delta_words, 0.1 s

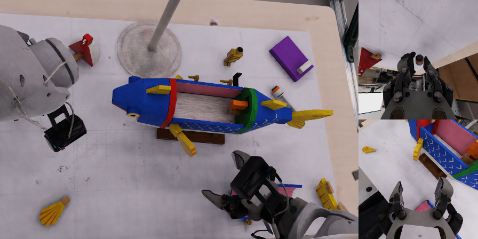R 292 763 128, -63 55 54, 64 -3 77, 89. L -85 811 268, -16 97 20, -78 0 -63, 19. Camera 852, 26 92 28, 96 -27 0

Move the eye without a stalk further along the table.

R right 0 tipaway 0 open 1 L left 3 down 1 away 6 cw 2 close 19
